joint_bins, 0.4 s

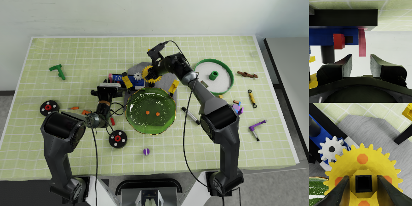R joints 26 123 -108 9 49 -18, 483 -33 136, 38 32 -87, 64 -77 0, 30. L joints -21 118 -42 -21 -60 5, 462 177 85, 97 -7 -24, 8 100 1, 30. Camera -3 1 868, 41 -4 -91, -4 -100 3

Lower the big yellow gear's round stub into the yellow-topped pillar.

128 128 129 128 128 128 0 128 128 128 128 128 128 77
